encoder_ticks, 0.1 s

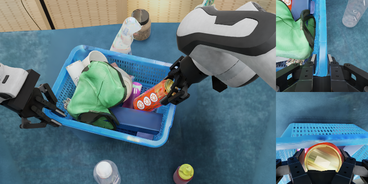R joints 0 24 11 -117 40 131 34, 553 -55 111, -12 54 -84, -97 10 20, 63. L joints -6 16 20 -129 -42 117 102, 469 246 111, -15 -57 -81, -97 26 0, 20. Camera 206 21 784, 46 0 -89, 1 -100 0
2047,2318,2168,713,2508,3541,2432,63,1976,2233,2273,582,1568,3378,3210,20

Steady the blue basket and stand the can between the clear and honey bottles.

2046,2310,2167,710,2507,3537,2434,23,1977,2232,2273,582,1568,3378,3211,0
